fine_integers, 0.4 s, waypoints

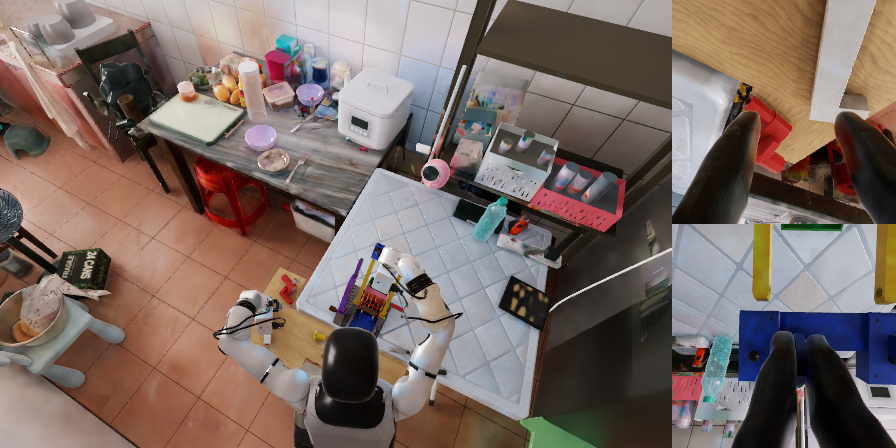R 380 -117 269, 42 -17 -89, 39 92 1, 6. L 290 263 62, 29 -9 -95, -9 99 -12, 46. Camera -139 36 1199, 57 3 -82, 8 -100 2
37995,-11706,26907,5364,26199,-1175,632,28999,26283,6167,-1559,28453,-1531,4639

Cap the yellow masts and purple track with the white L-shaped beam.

38002,-11720,26911,5382,26193,-1177,0,28980,28436,5193,-1169,28868,-21,4730
